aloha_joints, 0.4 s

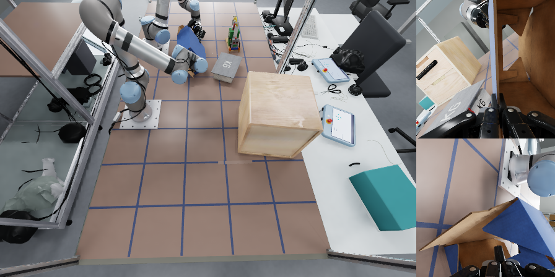R joints 85 -92 126 -92 -39 142, 333 -59 186, -27 81 -53, -16 50 85, 0. L joints -48 -113 -125 -117 37 -147, 401 258 129, 9 -99 -5, -79 -5 -61, 4. Camera 421 -1124 993, 3 49 -87, 100 -3 2
[-0.846, -1.981, -2.181, -2.039, 0.641, -2.566, 0.05, 1.490, -1.607, 2.204, -1.614, -0.688, 2.486, 0.00]

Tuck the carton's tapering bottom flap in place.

[-0.846, -1.981, -2.181, -2.039, 0.641, -2.566, 0.00, 1.399, -1.670, 2.264, -1.572, -0.714, 2.427, 0.00]
